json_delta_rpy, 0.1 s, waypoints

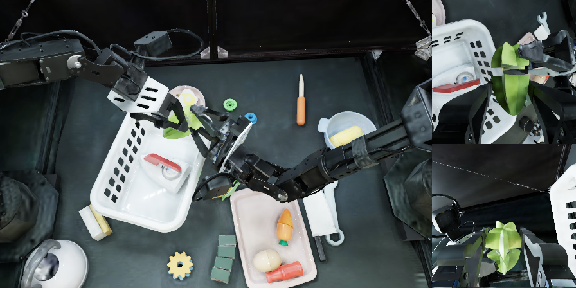R 124 48 206, 62 77 15, -10 27 -96, 41. L 100 79 219, -4 -57 -82, -53 -69 50, 41. Camera -226 4 791, 44 0 -90, -4 -100 -2

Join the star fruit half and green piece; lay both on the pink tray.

{"right": {"position": {"x": -6.2, "y": 5.4, "z": 2.2}, "rotation": {"roll": 0.1, "pitch": 0.0, "yaw": 0.1}, "grip": 0.50}, "left": {"position": {"x": 3.8, "y": -4.8, "z": -2.9}, "rotation": {"roll": -0.2, "pitch": -0.4, "yaw": 0.3}, "grip": 0.50}}
